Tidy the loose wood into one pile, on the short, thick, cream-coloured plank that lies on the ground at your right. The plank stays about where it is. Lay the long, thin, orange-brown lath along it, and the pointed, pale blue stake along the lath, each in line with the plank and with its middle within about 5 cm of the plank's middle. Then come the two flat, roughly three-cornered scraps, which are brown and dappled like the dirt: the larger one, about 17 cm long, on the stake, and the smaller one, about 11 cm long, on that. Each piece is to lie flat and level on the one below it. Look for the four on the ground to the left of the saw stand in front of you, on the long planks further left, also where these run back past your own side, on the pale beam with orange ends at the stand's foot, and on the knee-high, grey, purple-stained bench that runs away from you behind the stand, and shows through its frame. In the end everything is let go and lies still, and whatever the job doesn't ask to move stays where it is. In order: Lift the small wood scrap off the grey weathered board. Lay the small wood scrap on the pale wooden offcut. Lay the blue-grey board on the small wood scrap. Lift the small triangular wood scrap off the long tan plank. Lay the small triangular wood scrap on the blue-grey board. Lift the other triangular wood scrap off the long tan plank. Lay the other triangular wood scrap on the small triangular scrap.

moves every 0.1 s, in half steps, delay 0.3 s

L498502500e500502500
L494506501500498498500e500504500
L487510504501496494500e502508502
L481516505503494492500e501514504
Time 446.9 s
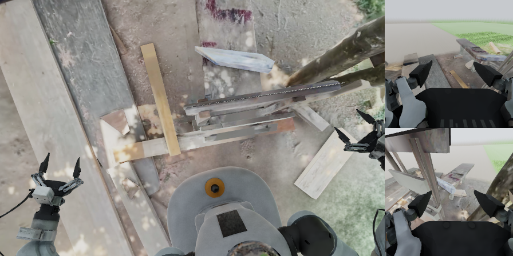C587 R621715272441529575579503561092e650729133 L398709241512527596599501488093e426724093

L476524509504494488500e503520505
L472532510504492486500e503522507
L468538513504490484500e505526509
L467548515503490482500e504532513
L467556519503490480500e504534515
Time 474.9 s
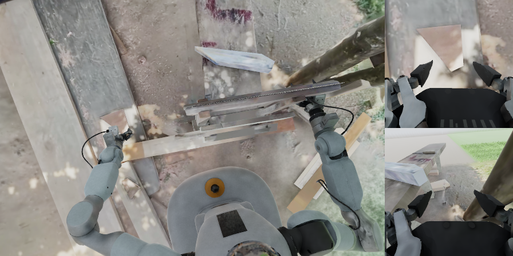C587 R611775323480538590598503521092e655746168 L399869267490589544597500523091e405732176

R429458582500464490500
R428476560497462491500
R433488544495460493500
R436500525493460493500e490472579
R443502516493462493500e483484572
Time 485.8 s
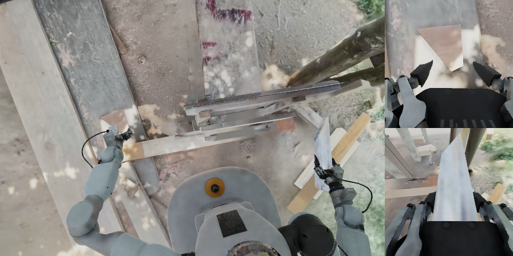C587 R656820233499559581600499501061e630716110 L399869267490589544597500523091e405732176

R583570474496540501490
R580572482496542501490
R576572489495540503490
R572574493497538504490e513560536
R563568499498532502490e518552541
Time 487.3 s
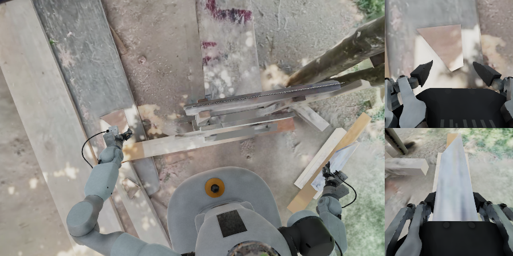C587 R692864221544567560580501440061e628745123 L399869267490589544597500523091e405732176

R507490505
R507490505
R507490505
R507490505
R507492505
R505494505
R504496503
R504496503
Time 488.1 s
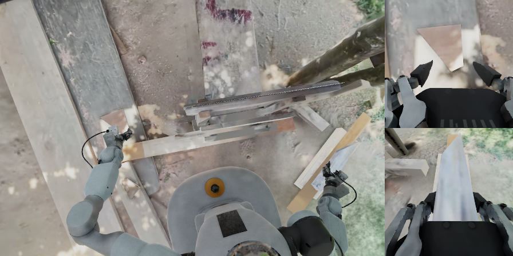C587 R693863221544567560580501440061e629745123 L399869267490589544597500523091e405732176

R504496503
R504506503 L500512502
R502516502 L497524504
R498528502 L499534504500498500500
R496534501 L497538506
R496528499 L497534506
R498520500 L495526503
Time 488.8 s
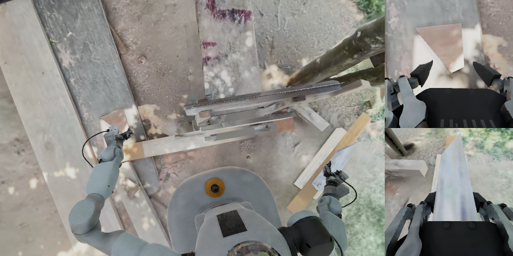C587 R694865221545566560580501440061e629746125 L398873267489589544597500524091e407735178

R498514502e510502512 L494518501
R495512503e511500510 L498514502
R496508501 L502508502500500500460
R496506499 L502504500500500500460
R496506499 L502502500500500500460
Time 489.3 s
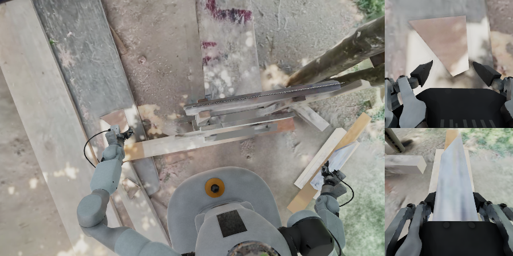C587 R694870221545566560580501440061e629749127 L398879268489589544597500524091e410739181

R496506499 L502502498500500500460
R496504499 L504502499500500500460
R496504499 L504502499500500500460
R496504497 L504502499500500500460
R496504497 L504502501500500500460
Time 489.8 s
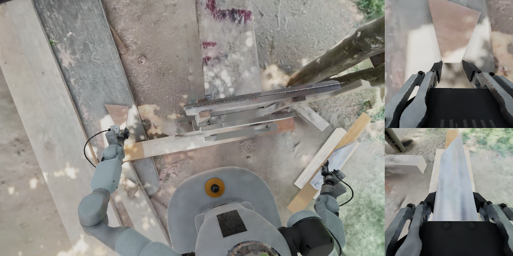C587 R694870221545566560580501440061e630749128 L397879269489589544597500524046e411740181

R496504499 L502502500
R496504499 L502502498
R496504497 L502502498
R496504497 L504502499
R496504499 L504502499
R496504499
R496504497
R496504497
R496504499
R496504499
R496504497500500500533 L500502500500502500524
R496502497500500500533 L500502502502502500524
R496502497498500502529 L495502505504504501521
R495502495498500502512 L490502511504508501509
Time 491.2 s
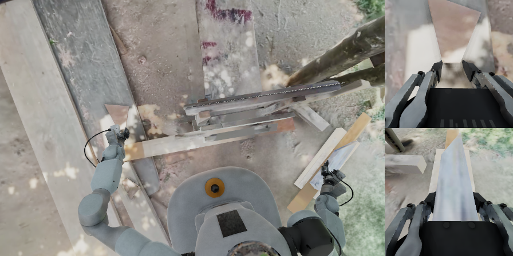C587 R694870221545565561580501440063e630749128 L398879269489589544597500524047e411740181

R497504493 L486502510504508503500
R496508489 L486500510504506503500
R496508489 L491500505502502500460
R496508489 L493498503502500500460
R496508489 L497498504502500500460
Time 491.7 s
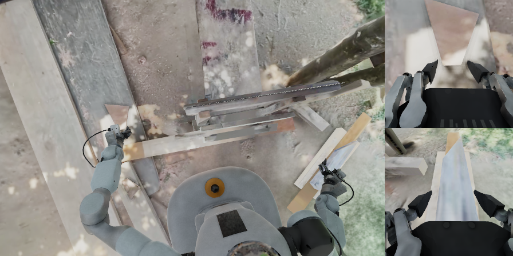C587 R694868223545565561580501440092e630749127 L397880270491587548598500518069e411741182

R496508489 L498498502500500500460
R495508491 L498498502500500500460
R497506495 L498498502500500500460
R496504497
R496504497
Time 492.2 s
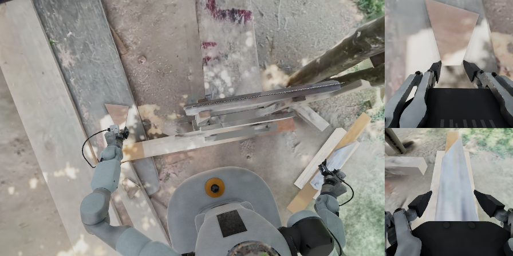C587 R694869222545565561580501440092e630749127 L396880271491587548598500519050e412741182

R496504497
R496504497
R496504497
R496504497
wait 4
R500486500 L500488502
R500472500 L500476502
R500446502500498500500 L505456505500504500490
R497430504500494500500 L513444506500508500490
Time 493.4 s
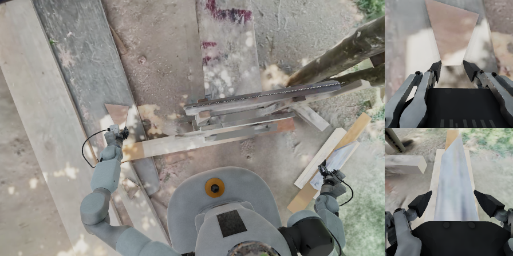C587 R693869221545566560580501440092e630746126 L396880270491587548598500519050e410739181

R479414507502478502500 L529424508498520500490
R460410510502464502500 L548414505496532499490
R451426505498454502500 L558412491497542495490
R442444507497448504500 L563420469495548493490
R441458505497448504500 L545434428491544491490
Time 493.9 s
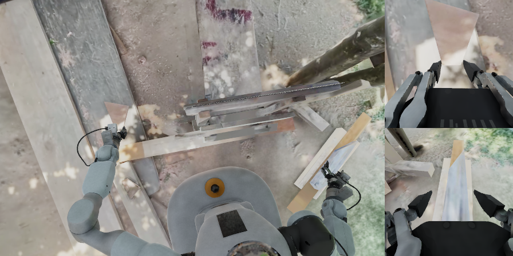C587 R688852221534567566588502452092e634734121 L399863271496588547600501505050e404728175

R439464503498450502500 L537438406490540486490
R431468504498448502500 L527448389490534486490
R426468505498448502500 L529452391492530487490
R415468503500448500500 L541454393494530489490
R403466501502448500500 L550454398493530491490
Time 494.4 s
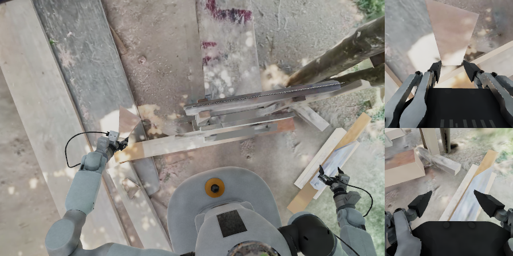C587 R670842222498569572600505498092e644717121 L409846251521591536594491467050e397712162

R387466501504452501500 L573454408495532491490
R376464501506456501500e504476499 L586456416499532492490
R368460502506460501500e497480493 L607456433501534494490
R372456507508464501500 L617458449503536496490
R371454511506464501500 L632458472507536495490
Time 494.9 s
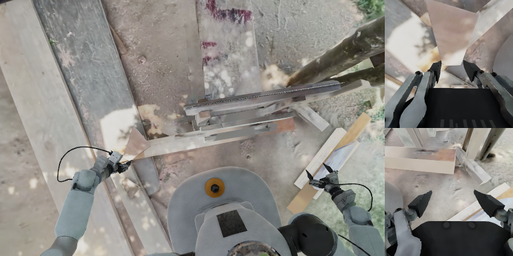C587 R644834221467569565591504542092e650707125 L421835225536590523580482443050e396703145

R371456509504462501500 L631462478509534497490
R371452511502460500500 L633464490510534498490
R371452513500458498500 L634466496510532498490
R370450519501454496500e530494539 L633468502510532498490
R371448521501454496500e535504552 L635468502510532498490
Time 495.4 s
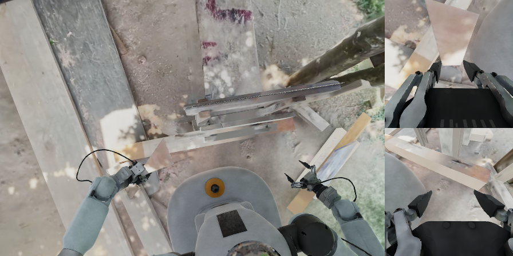C587 R612825222447568552571502570092e653702129 L451826216543589515559485421050e396701141

R371446523501452494500 L632470508510530498490
R369446520499450494500 L634472508511530496490
R367446520499450494500 L632474512510528498490
R368450518501450492500 L630478510509526497490
R371454513501452492500 L625478513507524497490
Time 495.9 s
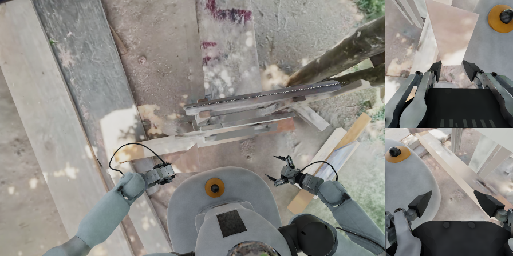C587 R581814225436573524537501593092e662702148 L483819218547588511536493407050e396705154

R377460508502456490500 L615482514507520497490
R394470502502464490500 L599486515506516499490
R411478497502470490500 L588490509504512501490e535508600
R441494491502478490500 L569492511504508501490e533496588
R451500487501482492500e415448643 L547496509502506500490
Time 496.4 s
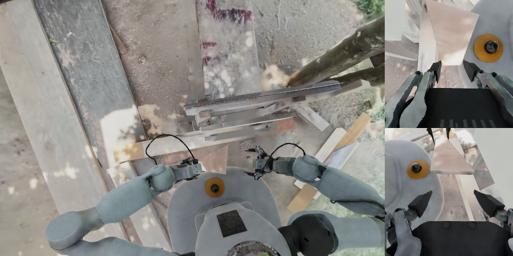C587 R550805229438578500501501600092e668701193 L512815222548587507517498402050e400712179

R460500486499490496500 L531498507
R471500492 L525498508502502500490e521484546
R485500494 L516500502e515482535
R495498495 L504500501
R496498497
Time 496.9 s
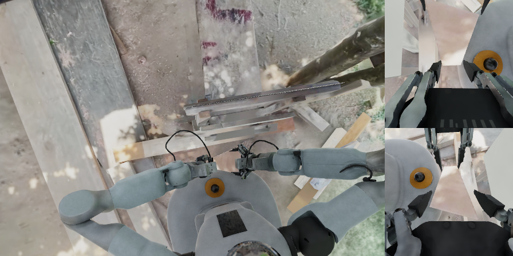C587 R538804227443582494490500599092e653685234 L524814224549587506514500401050e406713194

hold
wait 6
R488506498501500496500
R476514496501500492500
R471526493501498492500
R471538493501498492500
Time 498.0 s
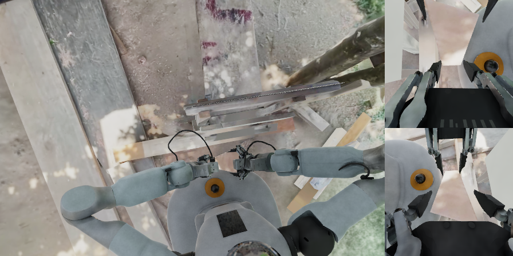C587 R537805227444582494490500600092e649686239 L524814224548587507513500401050e408711197

R482540497501498494500
R490536498
R498528502
R500520502
R499510504502500500460
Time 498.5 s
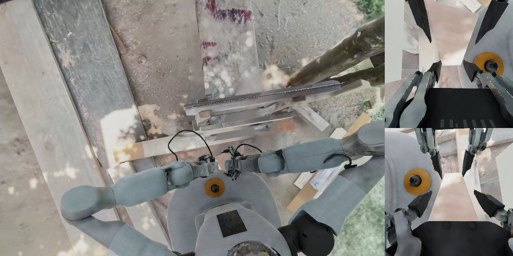C587 R531813226448585494489500599092e638690251 L524814224548587507513500401050e408711197

R499504504502500500460
R500500502500500500460
R500500502500500500460
R500500502500500500460
R500500502500500500460
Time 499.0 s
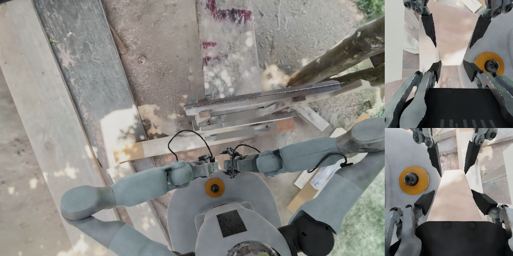C587 R531815226449586494489500599081e636692252 L524814224548587507513501401050e408711197

hold
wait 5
L502498498500500500540
L502498498500500500540
L500496500500500500538e509472522
L497498504500498502520e510462528
